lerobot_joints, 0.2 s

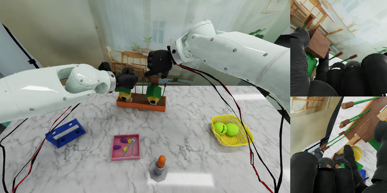R joints -9 -67 4 -49 -95 -45 -36, 633 -60 264, 27 -5 -96, -16 -99 1, 54, tips -11 -110 203, -7 -177 194, -10 -130 105, 7 -131 92, 23 -123 99. L joints 16 -52 4 -81 132 -11 10, 638 79 256, 94 20 -28, 13 -96 -24, 34, tips -27 121 207, -33 171 192, -21 130 100, -12 126 85, 11 123 92. Camera 170 -11 611, 68 0 -74, 0 -100 0
{"right_j1.pos": -9.0, "right_j2.pos": -66.8, "right_j3.pos": 4.3, "right_j4.pos": -49.0, "right_j5.pos": -94.5, "right_j6.pos": -44.6, "right_j7.pos": -35.8, "right_grip.pos": 58, "right_thumb_x.pos": -10.9, "right_thumb_y.pos": -109.6, "right_thumb_z.pos": 203.5, "right_index_x.pos": -7.3, "right_index_y.pos": -176.7, "right_index_z.pos": 194.5, "right_middle_x.pos": -9.5, "right_middle_y.pos": -130.2, "right_middle_z.pos": 105.4, "right_ring_x.pos": 6.8, "right_ring_y.pos": -130.9, "right_ring_z.pos": 92.2, "right_little_x.pos": 23.3, "right_little_y.pos": -123.1, "right_little_z.pos": 99.0, "left_j1.pos": 15.5, "left_j2.pos": -52.0, "left_j3.pos": 3.7, "left_j4.pos": -81.4, "left_j5.pos": 131.8, "left_j6.pos": -11.1, "left_j7.pos": 10.5, "left_grip.pos": 36, "left_thumb_x.pos": -27.0, "left_thumb_y.pos": 121.2, "left_thumb_z.pos": 207.1, "left_index_x.pos": -33.1, "left_index_y.pos": 170.8, "left_index_z.pos": 191.5, "left_middle_x.pos": -20.7, "left_middle_y.pos": 129.6, "left_middle_z.pos": 100.0, "left_ring_x.pos": -11.7, "left_ring_y.pos": 125.6, "left_ring_z.pos": 85.5, "left_little_x.pos": 10.8, "left_little_y.pos": 122.6, "left_little_z.pos": 92.0}

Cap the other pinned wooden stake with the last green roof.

{"right_j1.pos": -9.0, "right_j2.pos": -66.8, "right_j3.pos": 4.3, "right_j4.pos": -49.0, "right_j5.pos": -94.5, "right_j6.pos": -44.6, "right_j7.pos": -35.8, "right_grip.pos": 61, "right_thumb_x.pos": -10.5, "right_thumb_y.pos": -109.9, "right_thumb_z.pos": 203.4, "right_index_x.pos": -7.1, "right_index_y.pos": -176.4, "right_index_z.pos": 194.4, "right_middle_x.pos": -9.5, "right_middle_y.pos": -130.2, "right_middle_z.pos": 105.4, "right_ring_x.pos": 6.8, "right_ring_y.pos": -130.9, "right_ring_z.pos": 92.2, "right_little_x.pos": 23.3, "right_little_y.pos": -123.1, "right_little_z.pos": 99.0, "left_j1.pos": 15.8, "left_j2.pos": -51.9, "left_j3.pos": 4.0, "left_j4.pos": -81.2, "left_j5.pos": 132.1, "left_j6.pos": -10.7, "left_j7.pos": 10.5, "left_grip.pos": 0, "left_thumb_x.pos": -27.1, "left_thumb_y.pos": 121.1, "left_thumb_z.pos": 207.1, "left_index_x.pos": -33.1, "left_index_y.pos": 170.8, "left_index_z.pos": 191.6, "left_middle_x.pos": -20.7, "left_middle_y.pos": 129.6, "left_middle_z.pos": 100.0, "left_ring_x.pos": -11.7, "left_ring_y.pos": 125.7, "left_ring_z.pos": 85.5, "left_little_x.pos": 10.8, "left_little_y.pos": 122.7, "left_little_z.pos": 91.9}
